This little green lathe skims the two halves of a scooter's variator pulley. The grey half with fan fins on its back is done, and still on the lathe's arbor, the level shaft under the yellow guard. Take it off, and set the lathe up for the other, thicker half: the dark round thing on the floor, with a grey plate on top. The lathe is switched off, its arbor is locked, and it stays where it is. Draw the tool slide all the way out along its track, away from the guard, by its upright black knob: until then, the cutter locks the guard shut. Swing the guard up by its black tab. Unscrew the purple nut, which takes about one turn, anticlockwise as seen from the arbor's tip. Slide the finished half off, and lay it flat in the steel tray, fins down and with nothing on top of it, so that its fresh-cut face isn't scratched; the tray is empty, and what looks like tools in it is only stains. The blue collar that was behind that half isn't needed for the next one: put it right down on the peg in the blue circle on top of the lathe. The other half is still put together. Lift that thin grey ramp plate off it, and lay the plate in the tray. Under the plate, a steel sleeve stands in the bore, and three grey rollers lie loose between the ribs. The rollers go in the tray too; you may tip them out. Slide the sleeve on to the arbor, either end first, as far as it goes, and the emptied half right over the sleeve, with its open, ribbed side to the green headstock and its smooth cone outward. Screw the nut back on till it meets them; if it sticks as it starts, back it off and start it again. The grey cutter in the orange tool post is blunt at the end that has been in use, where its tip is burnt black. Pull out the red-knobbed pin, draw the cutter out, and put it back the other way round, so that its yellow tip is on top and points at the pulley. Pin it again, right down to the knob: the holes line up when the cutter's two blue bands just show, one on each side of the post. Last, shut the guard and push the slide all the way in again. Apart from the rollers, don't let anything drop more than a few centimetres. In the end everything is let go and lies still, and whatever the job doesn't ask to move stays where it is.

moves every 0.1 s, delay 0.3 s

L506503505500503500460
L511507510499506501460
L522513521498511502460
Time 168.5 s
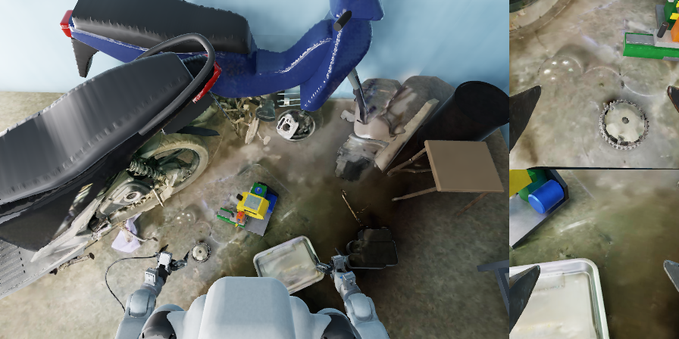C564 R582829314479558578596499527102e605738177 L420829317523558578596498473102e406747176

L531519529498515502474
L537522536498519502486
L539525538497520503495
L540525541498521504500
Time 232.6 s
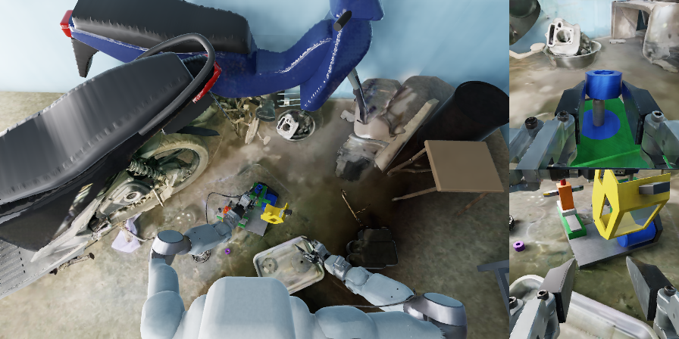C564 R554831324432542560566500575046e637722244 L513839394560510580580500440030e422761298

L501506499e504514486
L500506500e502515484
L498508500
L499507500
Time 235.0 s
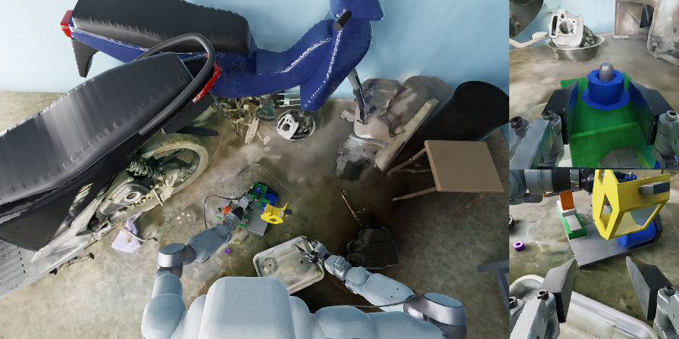C564 R554831324432542560566500575046e637722244 L511846394559510580581500441043e427771288

L491497484
L483493474496499500500
L481488468494497499500e450494475
L479483456484493498500e438487465
L475482449474488497500
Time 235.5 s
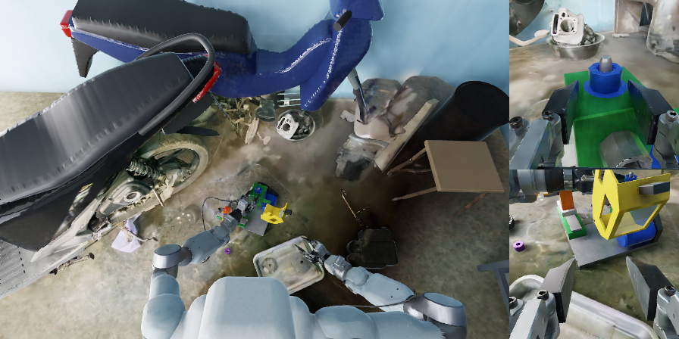C564 R554831324432542560566500575046e637722244 L507846390558512581581500442043e420770286

L477474446473488496500
L480475445473488496500
L475484448472488497490
L471490452472488498491
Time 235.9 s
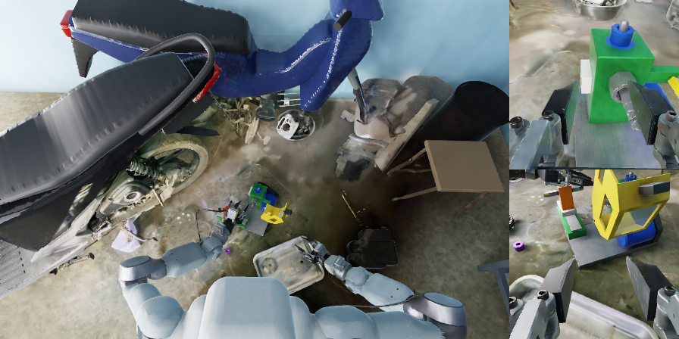C564 R554831324432542560566500575046e637722244 L492845373545537581589487457043e396763275

L465498459472487499494
L462505462472486499500
L457512467472486499500e486486487
L454516470472486500500e490489490
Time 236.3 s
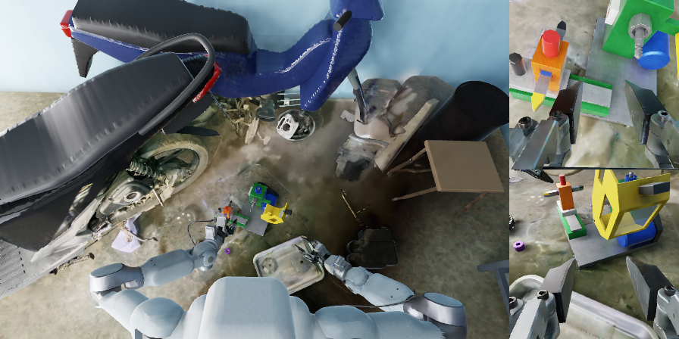C564 R554831324432542560566500575046e637722244 L477844351530570565595473485035e381751267

L450520471471485501500
L448522472471485501500
L447521476473485502500
L446523475473485502500
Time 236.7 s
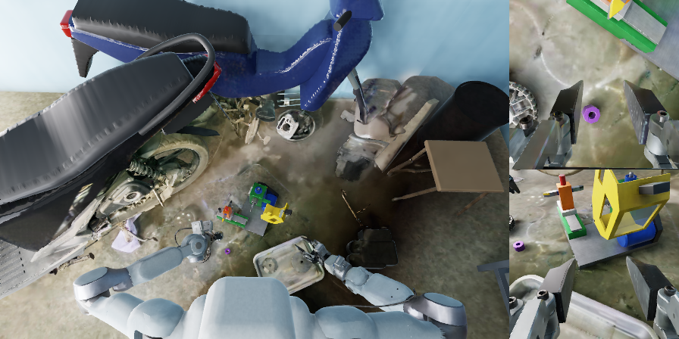C564 R554831324432542560566500575046e637722244 L460852333521593532595473518035e376745263

L460524483476487502500
L471525493480489502500
L488522501485492501500
L491520505489493502500
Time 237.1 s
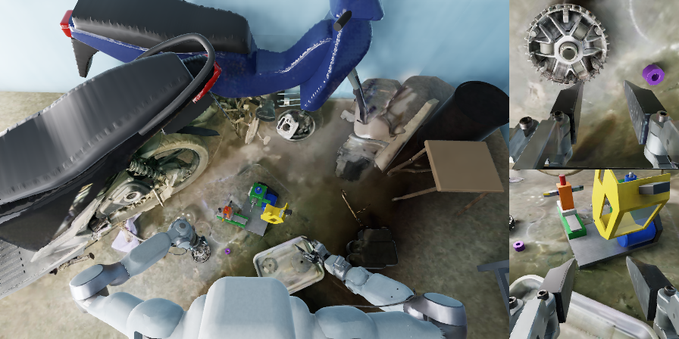C564 R554831324432542560566500575046e637722244 L440862319516598493588488545035e376744265

L497511505495496501500
L496503504
L497499503
L498499503
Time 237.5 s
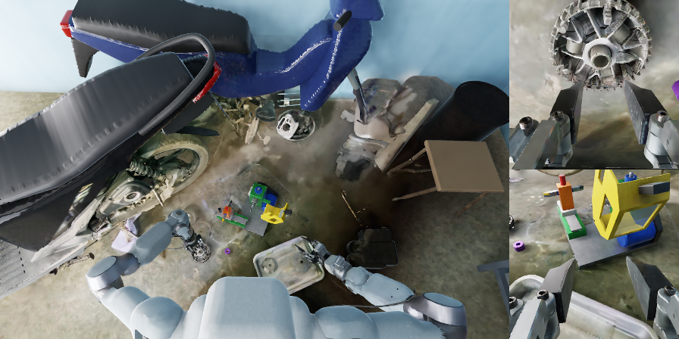C564 R554831324432542560566500575046e637722244 L436871317517595474583500555035e382750271

L498499503
L499498503
L499498503
L499498503
L499498503
L499498503
L499499502
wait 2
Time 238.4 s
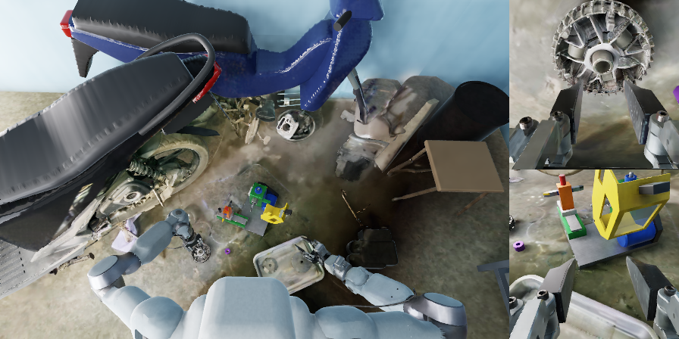C564 R554831324432542560566500575046e637722244 L436871318517595474583500556035e383751272

hold
L499503500
L499506500
L500507499
L502507498
L501508497
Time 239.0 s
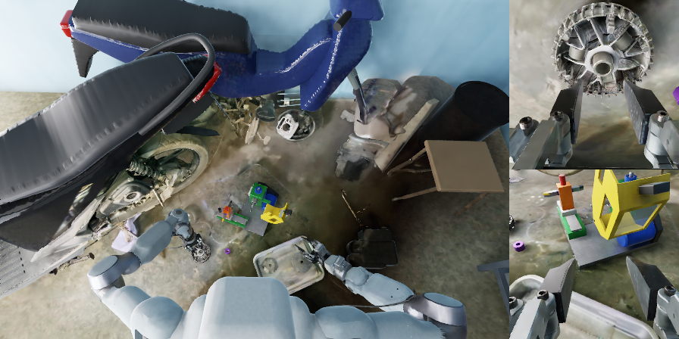C564 R554831324432542560566500575046e637722244 L435871318516595475583501556035e383751272

L501507498
L501507498
L502507498
L501508498
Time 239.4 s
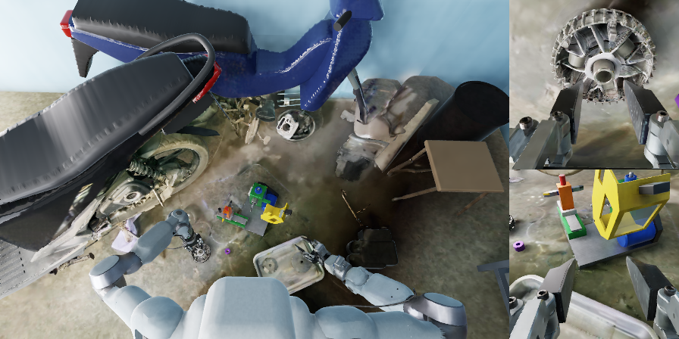C564 R554831324432542560566500575046e637722244 L435874318516595475583501556035e384752272

L501508498
L501508498
L502507497
L502505498
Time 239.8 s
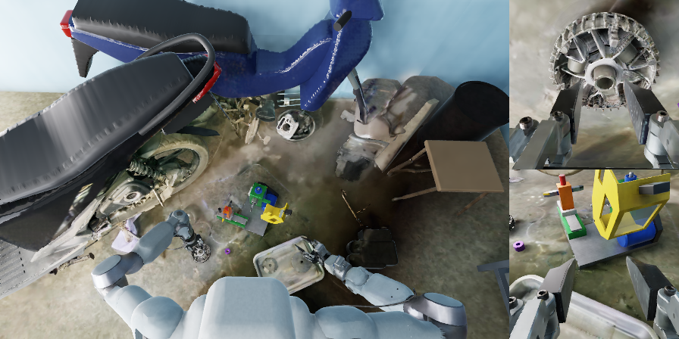C564 R554831324432542560566500575046e637722244 L435876319516595475583501556035e385753272

L502503498
L502502498
L502501498
L502501498
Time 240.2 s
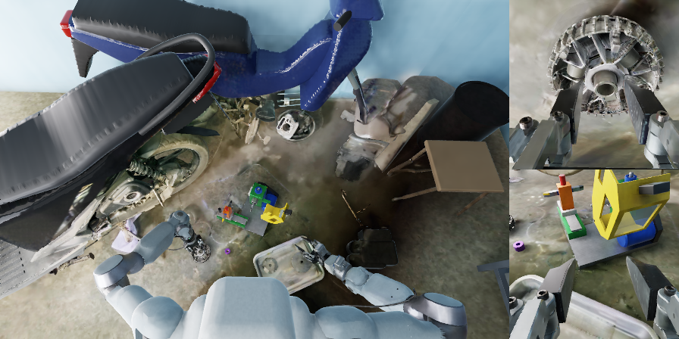C564 R554831324432542560566500575046e637722244 L435878318516595475583501556035e386754273

L501501498
L501501498
L502501498
L502501498
L502501498
L501501498
L501501498
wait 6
L501500500500500500475
L501500500500500500475
L500500500500500500483
L500500500500500500490
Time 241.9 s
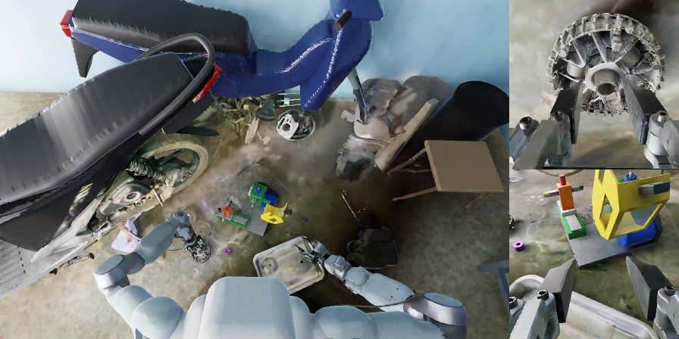C564 R554831324432542560566500575046e637722244 L435878318517595474583501556031e386754273

L500500500500500500490
L500500500500500500490
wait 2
L500493500
L500485500
L500477502
L500474504
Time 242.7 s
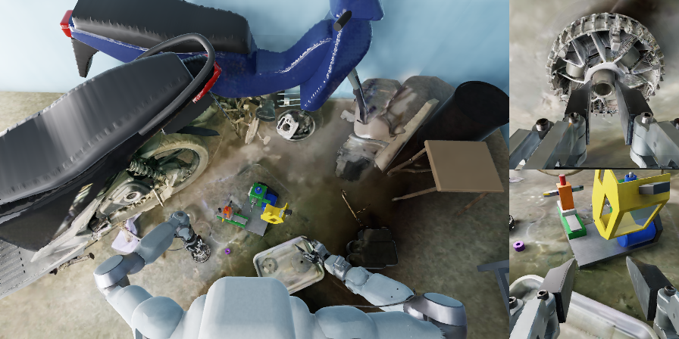C564 R554831324432542560566500575046e637722244 L435878318517595474583500556020e386753272

L504469506503501499490
L508466507506502499490
L523475514517505499490
L537486520526508499490
